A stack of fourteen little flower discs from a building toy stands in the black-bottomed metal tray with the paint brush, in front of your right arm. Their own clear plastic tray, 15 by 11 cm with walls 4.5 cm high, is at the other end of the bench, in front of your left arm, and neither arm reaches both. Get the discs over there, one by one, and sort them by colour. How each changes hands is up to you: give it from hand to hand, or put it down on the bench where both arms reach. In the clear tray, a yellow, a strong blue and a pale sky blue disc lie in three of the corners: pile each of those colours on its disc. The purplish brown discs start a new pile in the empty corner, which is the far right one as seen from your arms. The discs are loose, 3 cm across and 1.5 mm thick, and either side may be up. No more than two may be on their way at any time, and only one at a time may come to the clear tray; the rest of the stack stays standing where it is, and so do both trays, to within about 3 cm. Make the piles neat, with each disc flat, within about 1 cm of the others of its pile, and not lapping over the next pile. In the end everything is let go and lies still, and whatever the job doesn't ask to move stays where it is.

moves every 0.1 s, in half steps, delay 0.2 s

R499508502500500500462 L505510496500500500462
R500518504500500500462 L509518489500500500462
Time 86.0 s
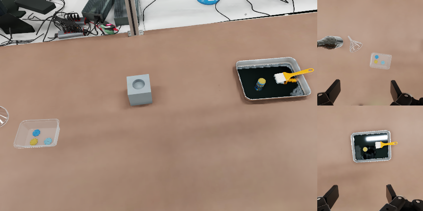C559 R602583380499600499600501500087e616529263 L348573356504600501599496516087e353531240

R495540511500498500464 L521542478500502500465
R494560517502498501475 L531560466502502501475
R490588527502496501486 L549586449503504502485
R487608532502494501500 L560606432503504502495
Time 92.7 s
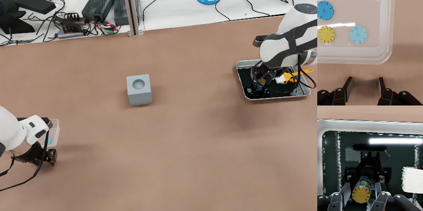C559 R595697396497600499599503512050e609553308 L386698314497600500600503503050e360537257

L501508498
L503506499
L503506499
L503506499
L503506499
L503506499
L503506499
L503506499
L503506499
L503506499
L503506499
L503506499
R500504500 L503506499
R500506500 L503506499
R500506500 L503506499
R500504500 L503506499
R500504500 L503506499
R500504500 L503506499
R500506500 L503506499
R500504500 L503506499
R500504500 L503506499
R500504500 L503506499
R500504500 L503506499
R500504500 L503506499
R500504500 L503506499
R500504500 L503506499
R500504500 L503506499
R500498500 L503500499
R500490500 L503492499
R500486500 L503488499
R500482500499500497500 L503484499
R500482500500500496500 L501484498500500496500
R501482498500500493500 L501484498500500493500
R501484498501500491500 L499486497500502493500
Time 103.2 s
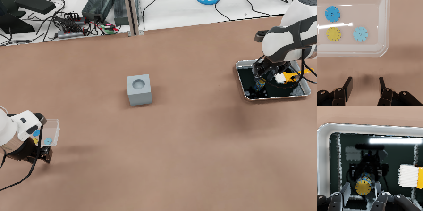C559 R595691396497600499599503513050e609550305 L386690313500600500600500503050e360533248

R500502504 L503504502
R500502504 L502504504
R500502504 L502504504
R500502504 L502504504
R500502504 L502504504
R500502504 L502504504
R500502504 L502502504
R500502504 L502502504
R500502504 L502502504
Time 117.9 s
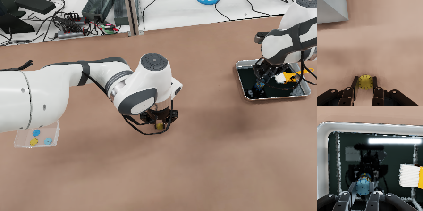C559 R595692396497600499599503512028e609550305 L489698349500600500600500502028e401583282

L497502498
L497502498
L497502498
L497502498
L497502498
L497502498
L497502498
L497502498
L497502498
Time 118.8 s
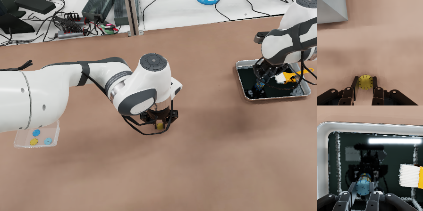C559 R595692396497600499599503512028e609550305 L489698349501600500600499502028e401583282

L497502498
R500490500 L497492498499500502481
R500480500 L497480498
R487460494 L490452496
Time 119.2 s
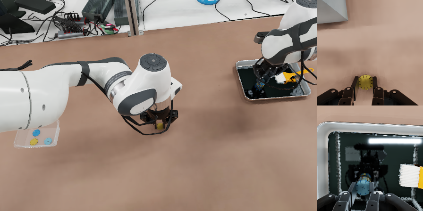C559 R595692396497600499599503512028e609550305 L489698349501600500600499502028e401582282

R475444487 L486424496
R441450467 L451396495
R411458450 L417378492
R381476434 L369392485
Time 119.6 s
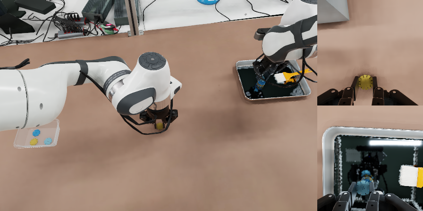C559 R592686396496600501599503514028e608548302 L488694349502600500600498502028e398578282

R367490427495504497500 L337414477
R365498426496504495500 L317442471
R369500430498504496500 L313462466
R373500435499504494500 L315472463
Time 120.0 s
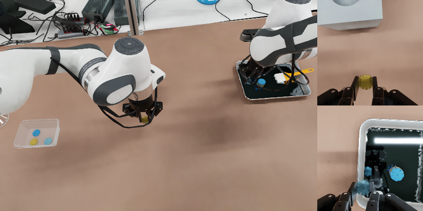C559 R572683387495600500599505514028e604545297 L469683349501600499600499503028e388564279

R375500439502504494500 L321472461
R375500444502504494500 L326470465
R374500445502504494500 L329466467
R372500447503502495500 L331466471
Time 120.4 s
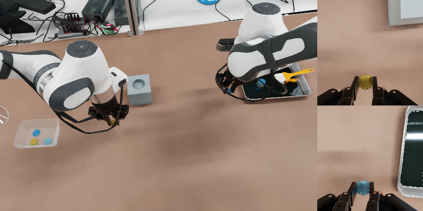C559 R553683377495600498599505514028e598544294 L444684345500600498600500503028e376552274

R370500450503502495500 L334466474
R367502455503504495500 L336466478
R363506458503504495500 L338466479
R362510459502504494500 L338468482506502502490
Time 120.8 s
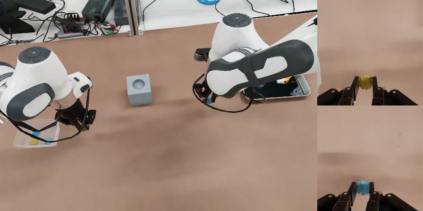C559 R530682365495600499599505514028e591544291 L414683341501600497600499503028e365542265

R362514459502504494500 L339468485506502502490
R362522459500504493500 L339470488506502502490
R360528458500504493500 L340470490506502499490
R374542467500504493500 L370496495506502499490
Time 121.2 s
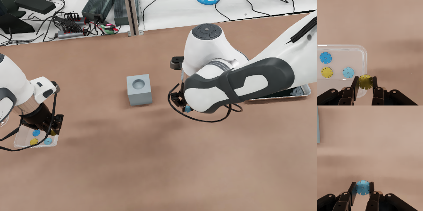C559 R512681357494600500599506514028e585546289 L391683337500600497600500504028e359538258

R389554474500504493500 L400522500504504500490
R419566489501504491500 L449544505
R443574499501504491500 L486556515
R466568509501504491500 L505550522504506500490
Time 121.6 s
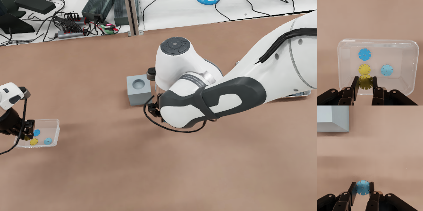C559 R494684348493600499599507514028e577551289 L369685334501600498600499505028e354536254

R480558516503504492500 L511544528
R486544517503504492500 L509528530
R488534519503504495500 L508516531
R489524517505502496500 L507502533
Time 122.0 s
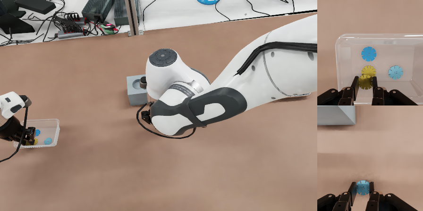C559 R489692346495600498599506514028e572557292 L367694332502600499600498502028e352538260

R492518516505502496500 L507494533
R492516516505502496500 L508490536
R492516516505502496500 L508490536
R492516516505502496500 L506490535
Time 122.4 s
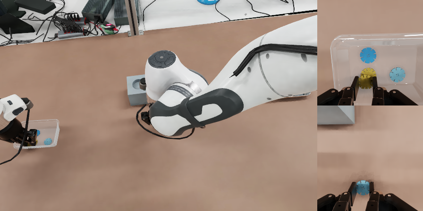C559 R489693347495600497599505513028e571559292 L367696331502600499600498502028e352540262

R493516515505502496500 L507492530
R495512508 L504498519
R495508504 L500502507
hold
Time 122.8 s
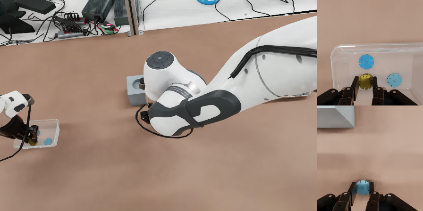C559 R488695349496600499599504513028e570560293 L368695336501600501600499502028e352540262

L496502495
R503496499 L499498494
R506496499 L499496497
R504496498 L499496497
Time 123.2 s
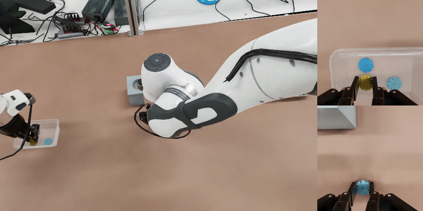C559 R487696349497600500599503513028e569561293 L368695336501600500600499502028e352540263

R504496498 L499496497
R504496498 L499496497
R505496496 L501496498
R505496496 L501496498
R505496496 L501496498
R505500496 L501500491
R506504494 L502506485
R506504494 L504506483
R506506494 L504506483
R506506494498500499522 L502504489500498500514
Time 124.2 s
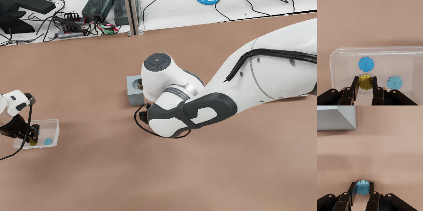C559 R487696349497600500599503513028e569561293 L368696336500600500600500502028e352540263

R505504496498500499522 L500502493500498500506
R505494496498500499520 L500490496503498499506
R505482496498500499510 L500478496
R518458502 L500446496
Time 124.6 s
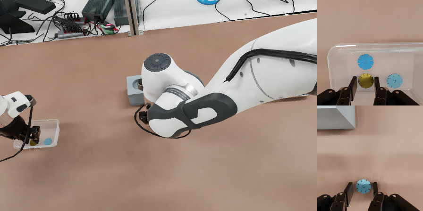C559 R488696349497600500599503513049e569561293 L368696335500600499600500502033e353540262

R529434507 L500416493
R569426522 L539402494
R603426535 L575400498
R639448546 L625430501
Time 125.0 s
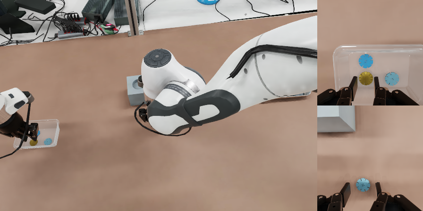C559 R489690351497600500599503512050e572558292 L369688336500600500600500504033e354537258

R660466550 L661460508
R666484549 L686486514497500498517
R661492548 L691502520497500498517
R654496549498498506500 L690512529497498498514
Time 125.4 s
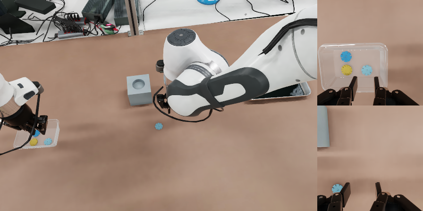C559 R511684361500600500599500511050e581550292 L390678336499600501600501502036e359535253

R647496551500498507500 L688518537497498498505
R645496552502498508500 L688520540
R641494554501496510500 L690520541
R641494557501496510500 L692520542
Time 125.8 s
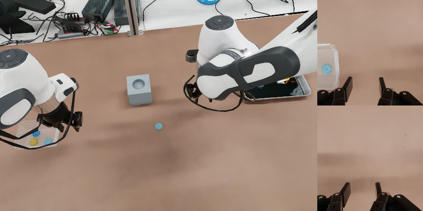C559 R533684369501600499599499511050e590547293 L415677337499600502600501502050e365538257

R640494559502496508500 L692522542
R641494562502498508500 L693522543
R638496562502498508500 L695524544
R637498564505498508500 L694532546
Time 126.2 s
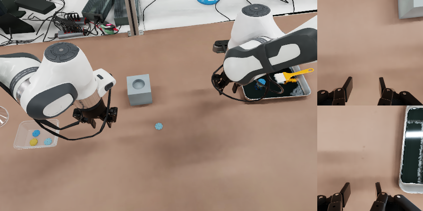C559 R560683380501600498599500511050e599545295 L446676340499600502600501501050e376547267

R639498565503496507500 L693540547
R622504561503496507500 L670564547
R609510560503496507500 L646584546
R574528552502498508500 L602600541
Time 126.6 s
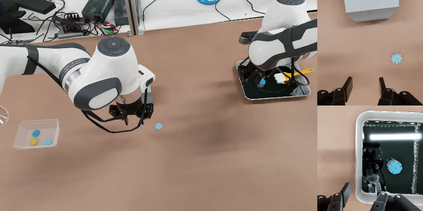C559 R584683388500600498599500511050e606545298 L474677343500600501600500501050e389560275

R546546543502498508500 L569606537
R516554534503496507500 L538592534
R501554529503496507500 L519574529
R490544527503496507500 L511552524
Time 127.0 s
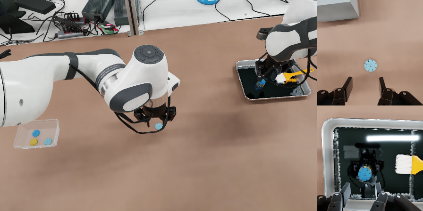C559 R596686392500600498599500511050e609546301 L487690345499600500600501502050e399573279

R488532526505498508500 L509536520
R488520526506498506500 L506524516
R489512524506498506500 L506518513
R489508524506498506500 L504516512
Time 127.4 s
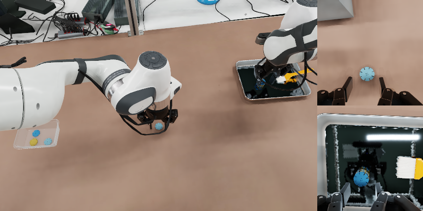C559 R596691392500600497599501511050e609549304 L487694347499600499600501502050e401579281

R489508524506498506500 L505518510
R490508522506498506500 L504518509
R491508518504498505500 L504518509
R494508513 L505514508
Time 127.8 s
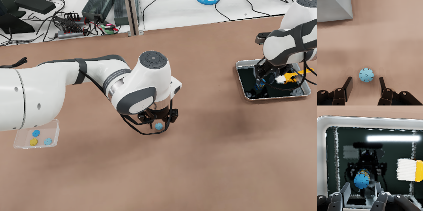C559 R596691394499600498599501512050e609549304 L488695347499600500600501502050e401579281

R496506507 L504508505
R498502503 L505502503
L503498502
L502496501
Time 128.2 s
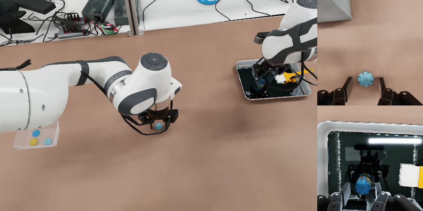C559 R595692395497600500599503512050e609550305 L488697348499600500600501503050e401581281

R501496498
R502498497
R502498497
R500498496
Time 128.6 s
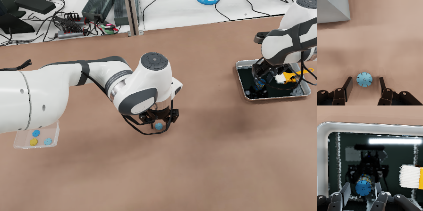C559 R595692396497600500599503512050e609551306 L488697348500600500600500503050e402582281

R500498496
R499498497
R500498496
R501498498500500500490 L496502500
R500500500500500500490 L493506503
R500500500500500500491 L493510503500500500490
L494512501498500499490
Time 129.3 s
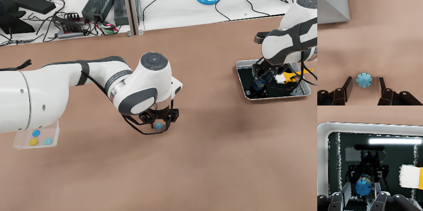C559 R595692396497600500599503512039e609551306 L488697349500600500600500502050e402582281

L498510499498500499492
L499508497
L501506498
L501504498
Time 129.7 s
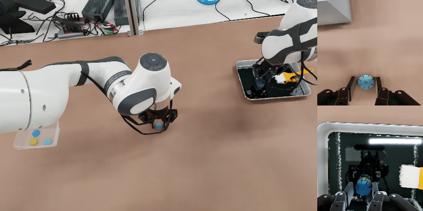C559 R595692396497600500599503512039e609551306 L487698349500600500600500502040e402582282

L501504498
hold
hold
hold
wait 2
